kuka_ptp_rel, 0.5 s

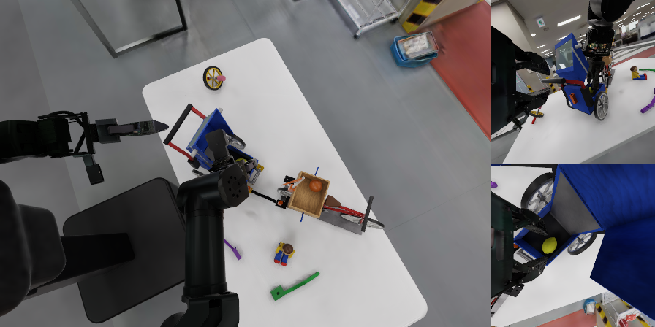R joints -73 -20 89 -89 -38 60 17, 515 19 89, 28 28 -92, 96 -15 25, 57. L joints 47 14 -4 -154 -103 -4 -32, 352 174 257, 91 -13 -38, -31 39 -87, 37. Camera 449 -166 899, 10 22 -97, 91 -42 0

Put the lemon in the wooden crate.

R: PTP_REL {A1 0.89, A2 1.80, A3 0.82, A4 3.63, A5 1.14, A6 -2.20, A7 0.35}
R: GRIP(57.8)
L: GRIP(37.8)
